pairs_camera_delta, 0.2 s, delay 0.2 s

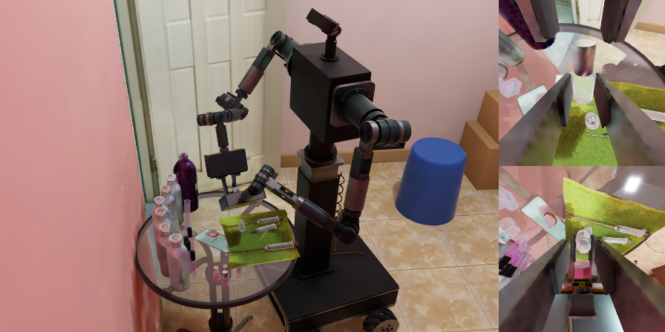R -71 97 1910, 15 98 14, 91 -19 37, 27. L -58 150 1912, -29 28 92, 92 -19 35, 22. Camera 1303, 0 -83 -56

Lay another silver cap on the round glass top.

R: position x=+3 y=+16 z=+3 rotation rx=+0.2 ry=-0.1 rz=+0.0 grip=-4 | L: position x=+0 y=+0 z=+0 rotation rx=+0.1 ry=+0.0 rz=-0.1 grip=-11
